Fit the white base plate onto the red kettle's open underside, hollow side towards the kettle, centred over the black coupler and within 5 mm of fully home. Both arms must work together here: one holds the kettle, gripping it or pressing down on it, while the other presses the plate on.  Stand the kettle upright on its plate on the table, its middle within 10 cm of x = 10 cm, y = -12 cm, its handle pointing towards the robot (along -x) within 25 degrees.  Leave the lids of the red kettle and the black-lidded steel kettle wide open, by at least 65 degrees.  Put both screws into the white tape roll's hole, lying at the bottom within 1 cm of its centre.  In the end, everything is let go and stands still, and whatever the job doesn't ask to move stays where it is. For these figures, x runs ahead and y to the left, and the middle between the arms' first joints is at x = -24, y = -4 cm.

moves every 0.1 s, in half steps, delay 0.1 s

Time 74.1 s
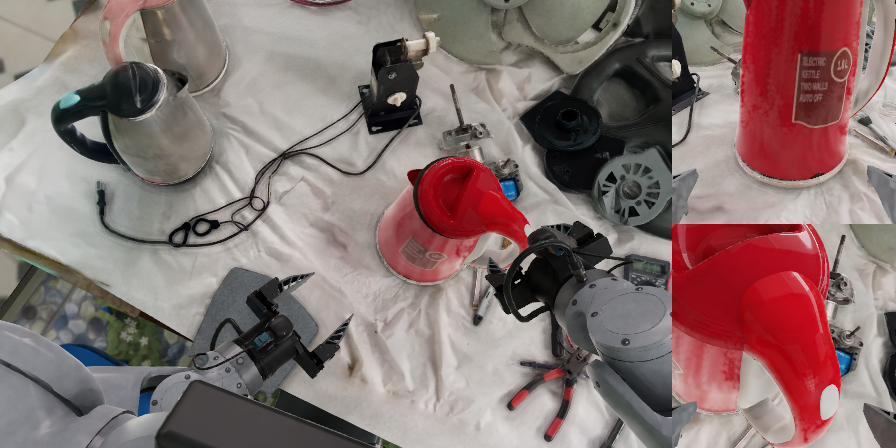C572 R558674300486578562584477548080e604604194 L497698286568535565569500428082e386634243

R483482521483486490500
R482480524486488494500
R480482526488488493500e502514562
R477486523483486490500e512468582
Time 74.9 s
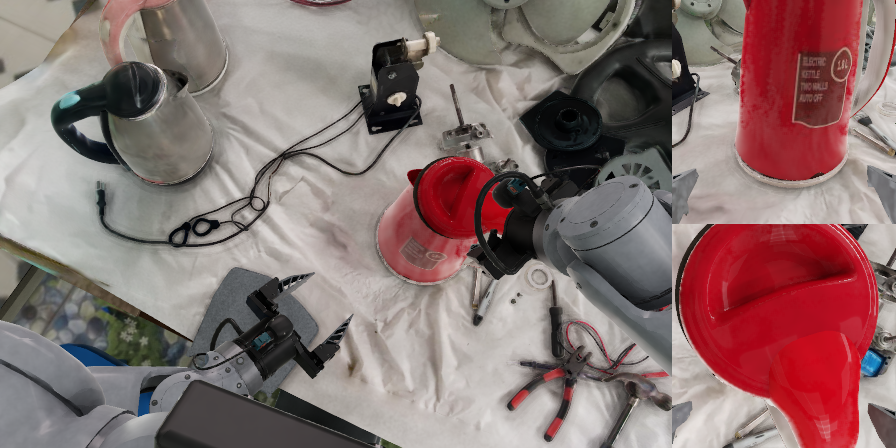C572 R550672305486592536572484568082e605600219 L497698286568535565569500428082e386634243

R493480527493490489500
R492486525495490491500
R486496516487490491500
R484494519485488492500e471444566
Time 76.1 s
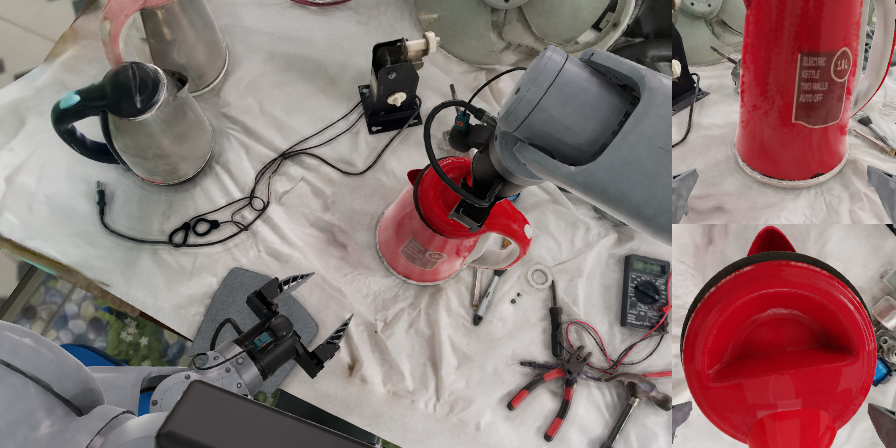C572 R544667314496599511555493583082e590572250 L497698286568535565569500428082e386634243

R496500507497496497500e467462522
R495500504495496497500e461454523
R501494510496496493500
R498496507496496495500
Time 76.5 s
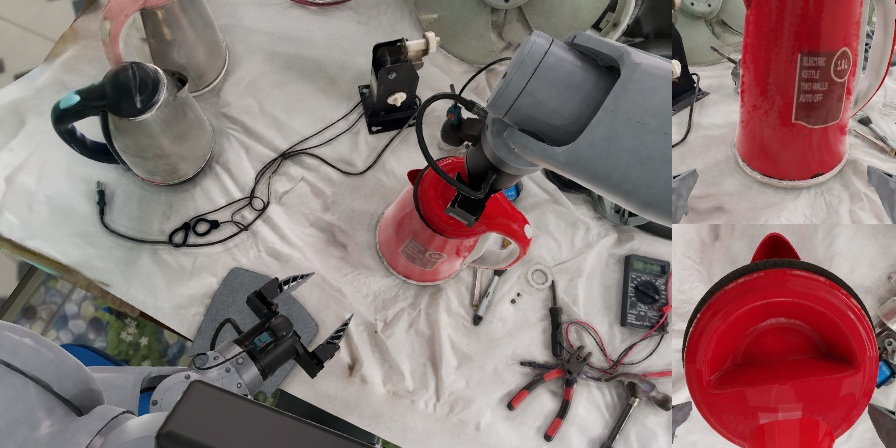C572 R543667315497600507553495585082e585566254 L497698286568535565569500428082e386634243

R497500505497496497500
R497500505495496497500e463468516
R497500505e455462519
R502496508498496494500
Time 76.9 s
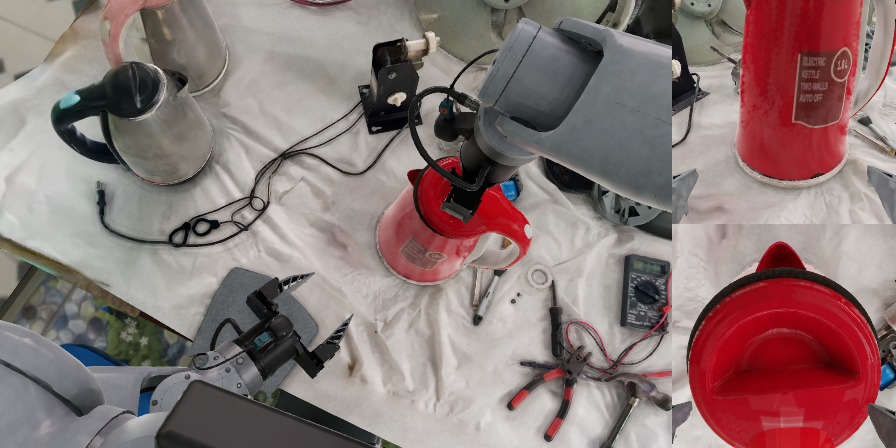C572 R541667316498600504551498586082e580563258 L497698286568535565569500428082e386634243

R502498506496496495500
R497500505
R497500505497498497500e466480513
R497500503495498497500e463478514
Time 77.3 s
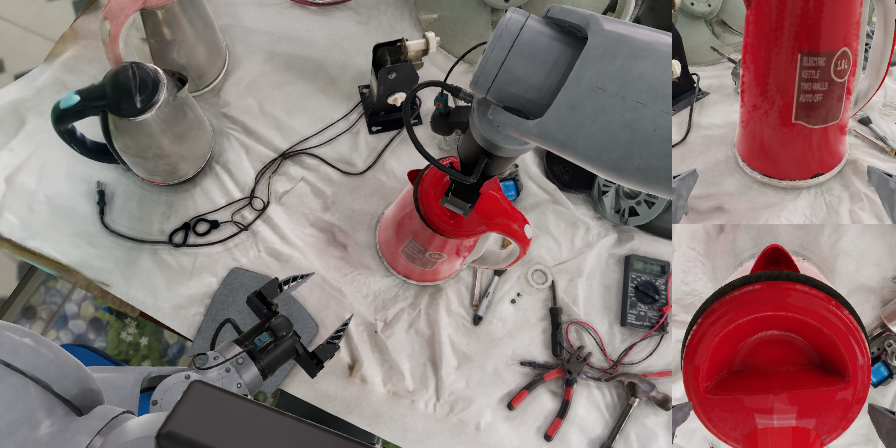C572 R541667317500600502549498587082e575560260 L497698286568535565569500428082e386634243

R502498506496496495500
R497500505497496497500
hold
Re481490505
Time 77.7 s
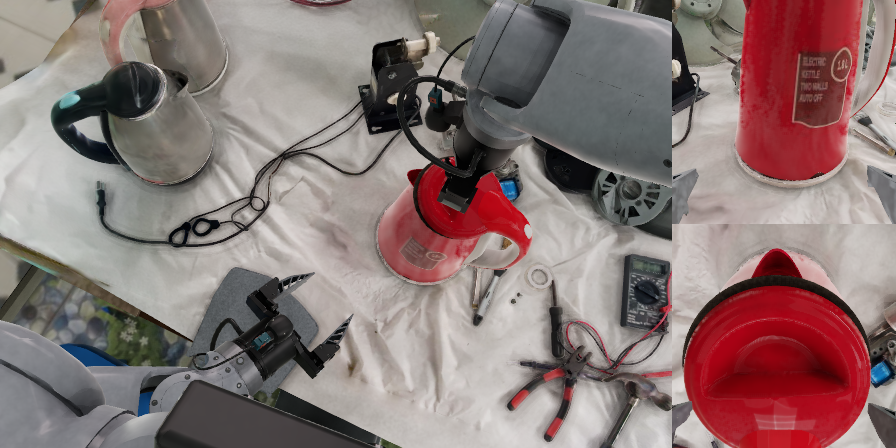C572 R540666318502600500547499588082e569557262 L497698286568535565569500428082e386634243

Re485490504
R504500501
hold
hold
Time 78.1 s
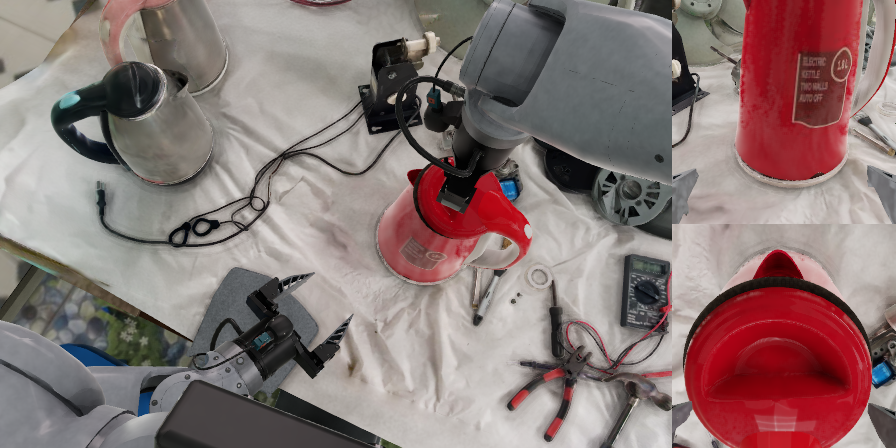C572 R540667318502600499547500588082e568556263 L497698286568535565569500428082e386634243

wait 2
R501508498
R503514495
R504518493
R504518493498498501500
R504516493e491500505
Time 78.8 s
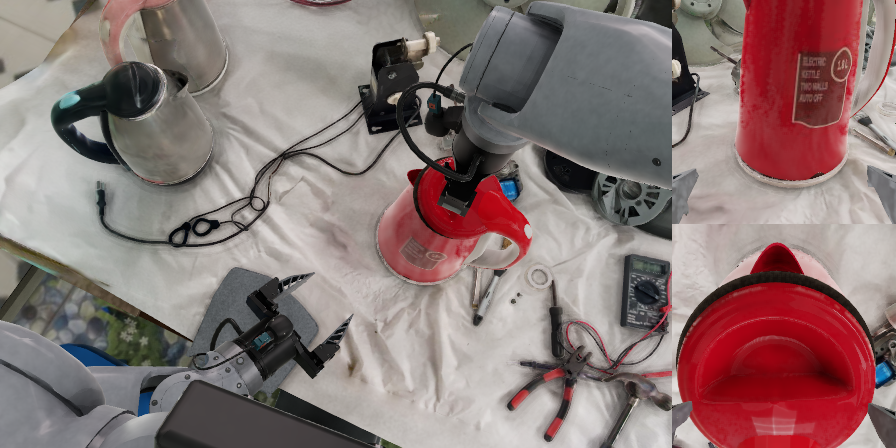C572 R541669318502600500546499589082e568557263 L497698286568535565569500428082e386634243

R503514495e489498505
R503512497
R501510496
R503512495
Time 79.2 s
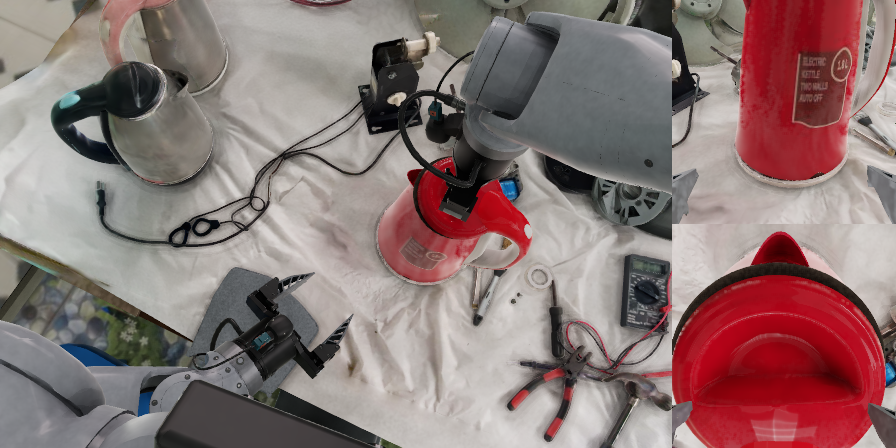C572 R542671317502600500546499589082e567557264 L497698286568535565569500428082e386634243

R501510496
R503510495
R501508498
R501508498
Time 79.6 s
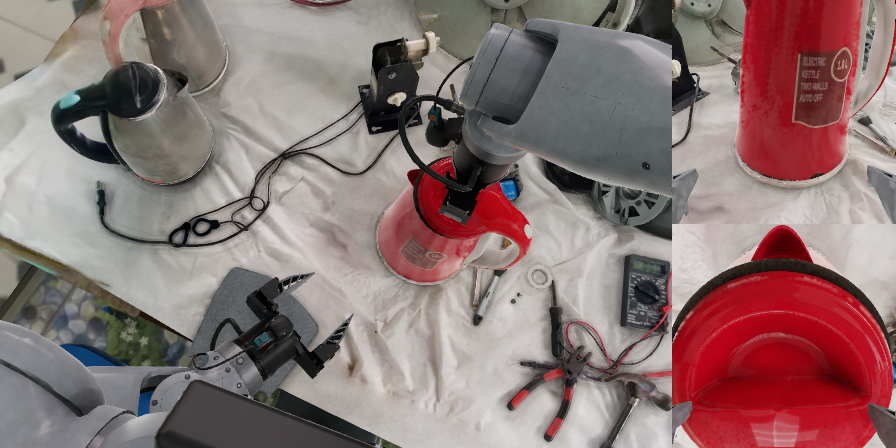C572 R542673317502600500546499589082e567558264 L497698286568535565569500428082e386634243

R499508498
R499508498
R499508498
R499508498
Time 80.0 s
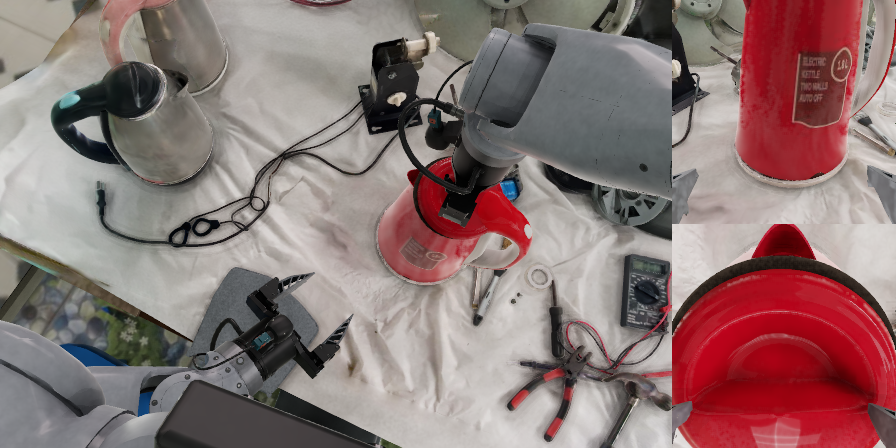C572 R542674316502600499546499589082e567559264 L497698286568535565569500428082e386634243

R500508500e493498504
R500508500e491498505
R502506499
R502504499
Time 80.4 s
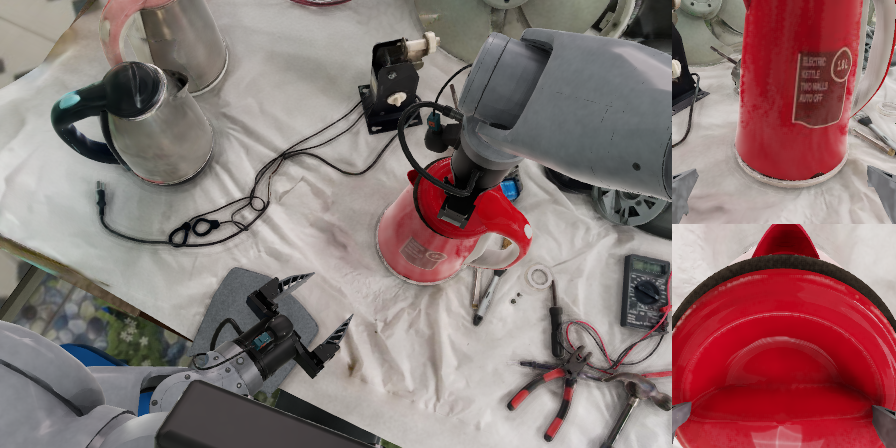C572 R542676316502600499546500589082e566559265 L497698286568535565569500428082e386634243

R500506500
R499506498
R499504498501500502494
R499502498501500502494
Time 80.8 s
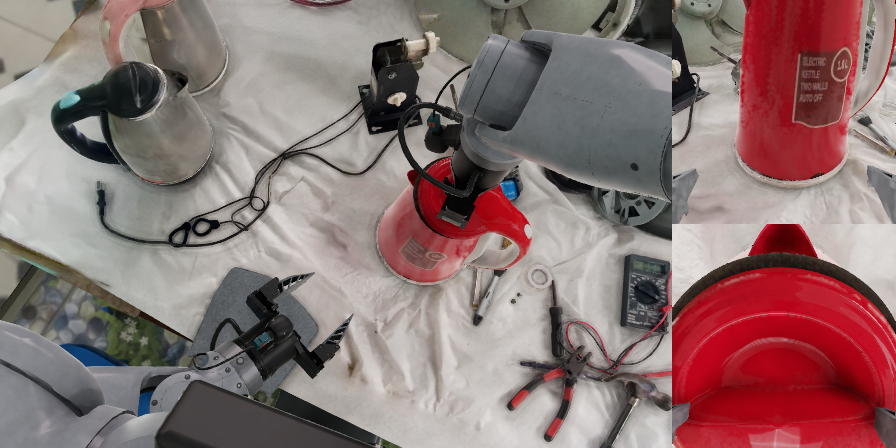C572 R542676316502600500546499589081e566559265 L497698286568535565569500428082e386634243

R501502498498500501488
R500502500498500501488
R500502500500500500488
R499502498500500500488
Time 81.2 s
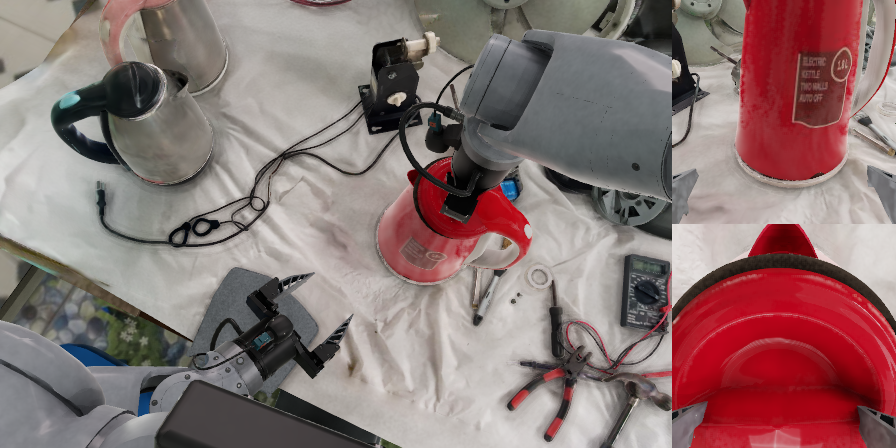C572 R542676317502600499546500589065e566559265 L497698286568535565569500428082e386634243

R499500498500500500488
R499500498500500500488
R499500498500500500494
R499500498500500500494
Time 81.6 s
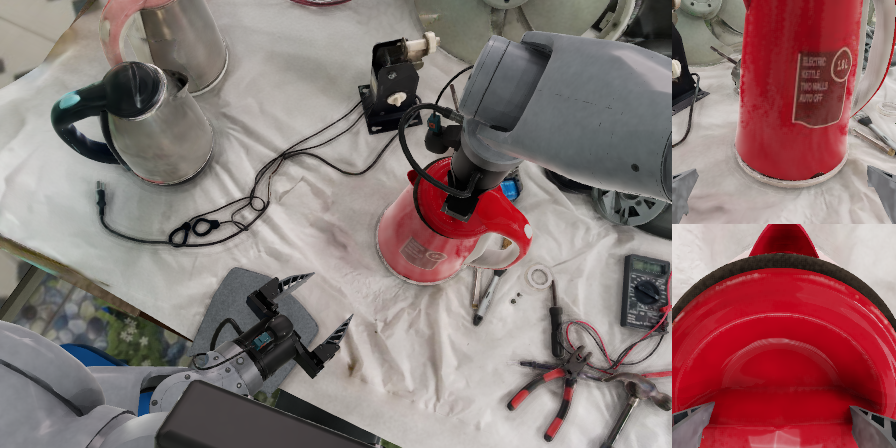C572 R542677316502600500546499589060e566559265 L497698286568535565569500428082e386634243

R499500498498500501494
R500500500498500501504
hold
hold
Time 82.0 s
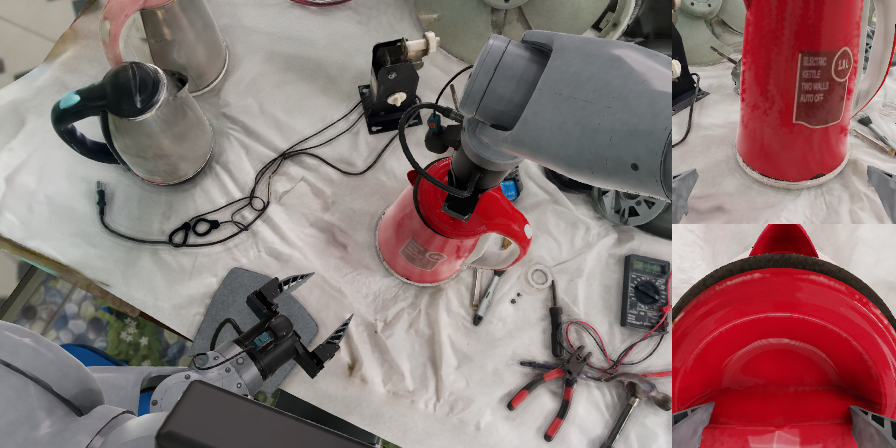C572 R542677316502600499546500589060e567559265 L497698286568535565569500428082e386634243

hold
R501494498508500514500
R503488497516500529500
R509482495518502536500
R513482496518502536500
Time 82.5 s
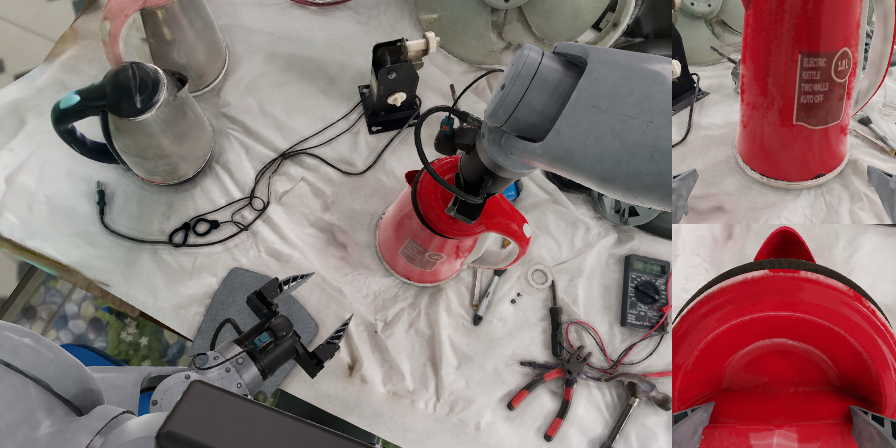C572 R541675316488599506544500590060e573559260 L497698286568535565569500428082e386634243

R513484494516504537500
R513484494516504535500
R515484494516504535500
R515486494518504536500
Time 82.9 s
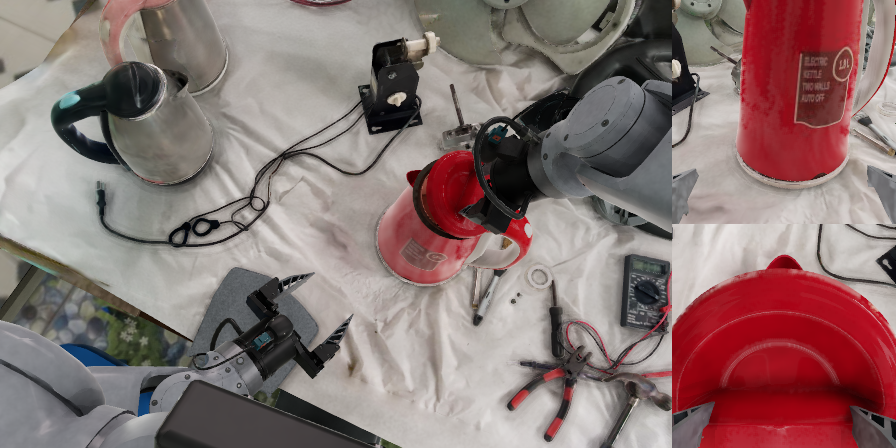C572 R543672316464591518544500590060e587562249 L497698286568535565569500428082e386634243

R515488494518504536500
R517488493516502537500
R519490493516502537500
R519492493518504535500
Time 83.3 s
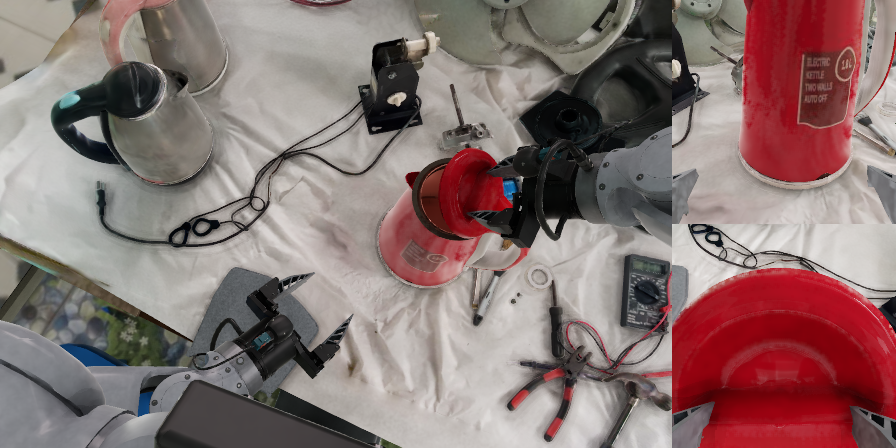C572 R545669314441575529544500590060e596569239 L497698286568535565569500428082e386634243

R519494493518504535500
R519494495516504537500
R519496493516510537500
R518498489518512535500
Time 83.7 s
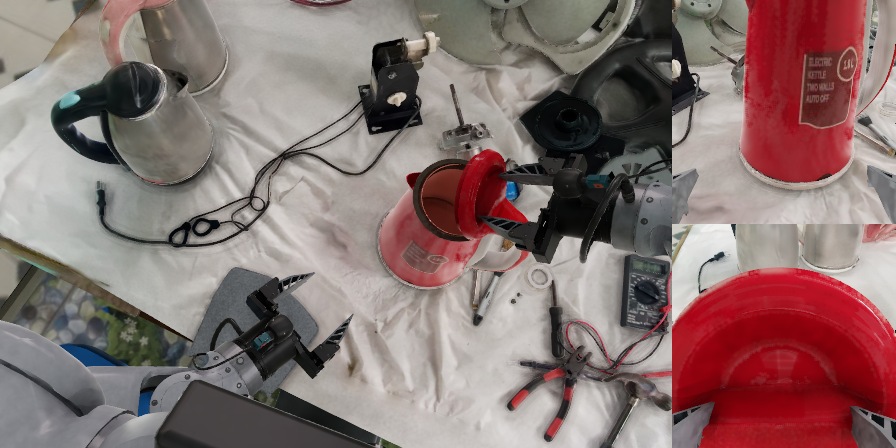C572 R548667313425554538545500589060e601579233 L497698286568535565569500428082e386634243

R517500487517514533500
R515500488517514533500
R508502483515524523500
R500504479511534516500
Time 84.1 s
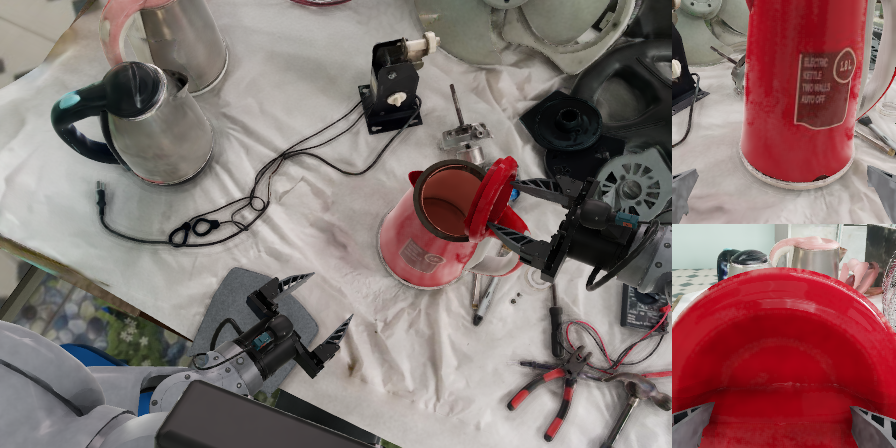C572 R550666310420530552554499584060e604588227 L497698286568535565569500428082e386634243

R495500474508538512500
R493502475505538511500
R489500476502540508500
R485502475501540504500e504520439
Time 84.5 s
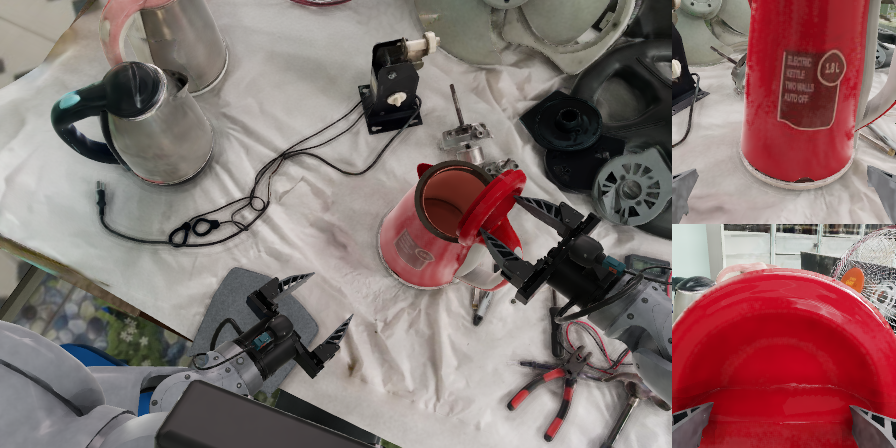C572 R549666307435520573574499567060e606591217 L497698286568535565569500428082e386634243

R481500476499540502500e502522448
R482502480499538504500
R484500486499522504500
R482500488499520502500
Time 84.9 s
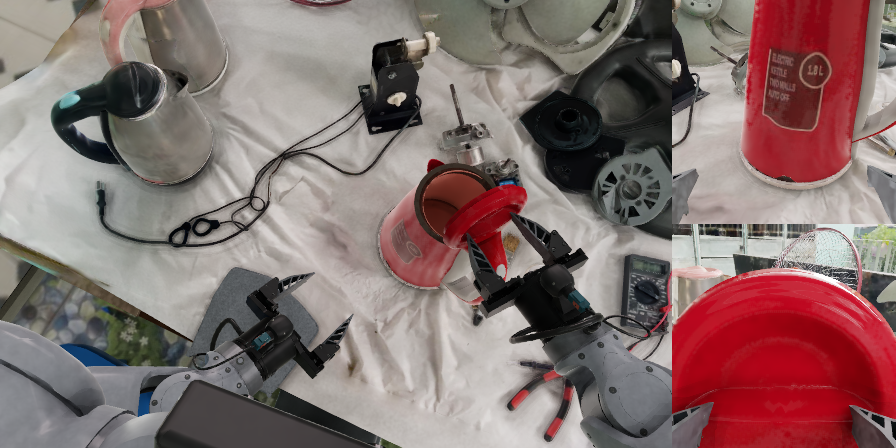C572 R546667303456519588589499545060e607594209 L497698286568535565569500428082e386634243

R483500490498526501500
R481500491499522502500
R479502491499520502500
R477502492499520502500
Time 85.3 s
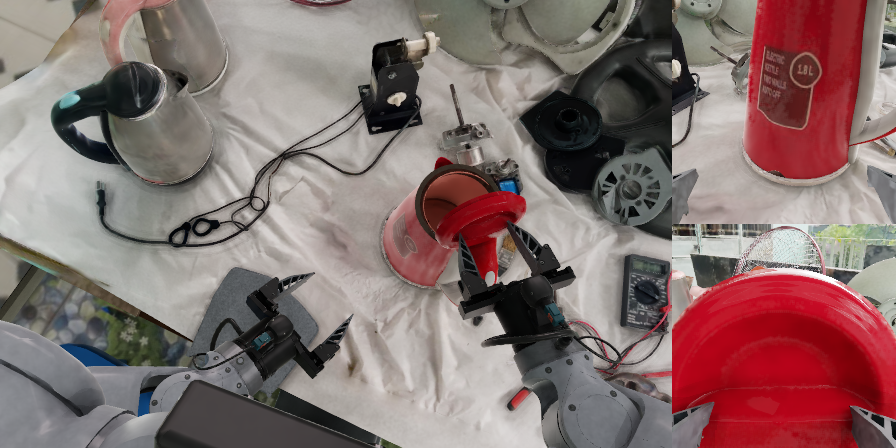C572 R545667302473519594596499528060e606597212 L497698286568535565569500428082e386634243

R477502492499518502500
R478500494499514502500
R478500494499512502500
R480502495501512502500
